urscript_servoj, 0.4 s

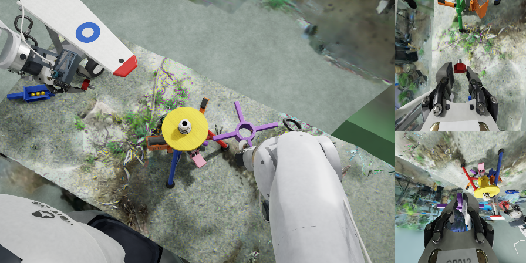R joints -110 66 98 -115 -136 14 -30, 418 -208 245, 27 26 -93, -67 74 1, 9. L joints 143 26 -112 -109 42 -26 10, 405 227 164, 28 -64 -72, -96 -11 -27, 28. Camera 176 -213 956, 30 17 -94, 48 -88 0
servoj([-1.9200, 1.1574, 1.7169, -2.0006, -2.3754, 0.2405, -0.5237]) # right
rq_move(237) # right
servoj([2.5006, 0.4586, -1.9555, -1.8947, 0.7381, -0.4471, 0.1775]) # left
rq_move(198) # left

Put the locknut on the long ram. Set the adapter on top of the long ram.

servoj([-2.0730, 1.2099, 1.9185, -1.8600, -2.5736, 0.5250, -0.5119]) # right
rq_move(255) # right
servoj([2.6036, 0.3251, -1.9747, -1.9639, 0.5121, -0.3235, 0.3086]) # left
rq_move(255) # left
